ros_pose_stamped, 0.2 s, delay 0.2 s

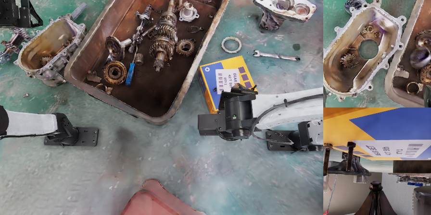R 144 -179 129, 82 -19 -53, 17 98 -7, 5. L 270 441 295, 43 -1 -90, -1 -100 0, 98. Camera -114 6 705, 31 8 -95, 3 -100 -8
right_pose: {position: {x: 0.1436, y: -0.1792, z: 0.1294}, orientation: {x: 0.060, y: 0.874, z: -0.074, w: 0.477}}
right_gripper: {position: 0.0046}
left_pose: {position: {x: 0.2703, y: 0.4412, z: 0.2946}, orientation: {x: 0.975, y: -0.006, z: 0.221, w: 0.003}}
left_gripper: {position: 0.0982}

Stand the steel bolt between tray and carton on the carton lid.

right_pose: {position: {x: 0.1529, y: -0.1789, z: 0.1310}, orientation: {x: 0.071, y: 0.809, z: -0.058, w: 0.580}}
right_gripper: {position: 0.0000}
left_pose: {position: {x: 0.2704, y: 0.4412, z: 0.2949}, orientation: {x: 0.975, y: -0.006, z: 0.222, w: 0.003}}
